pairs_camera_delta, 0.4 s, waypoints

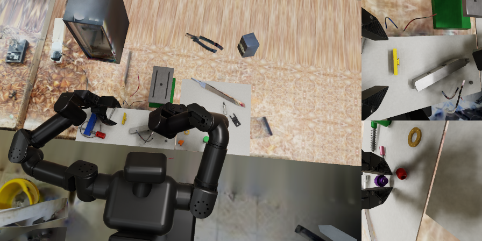R 81 -22 1484, 63 8 77, -21 -94 27, 23. L -324 -25 1442, 42 33 84, -20 94 -27, 82. Camera 1445, 0 -28 -96

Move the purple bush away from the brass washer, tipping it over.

R: position x=+0 y=+2 z=+4 rotation rx=-0.1 ry=+0.1 rz=+0.1 grip=-23 | L: rotation rx=+0.0 ry=+0.0 rz=+0.1 grip=+1
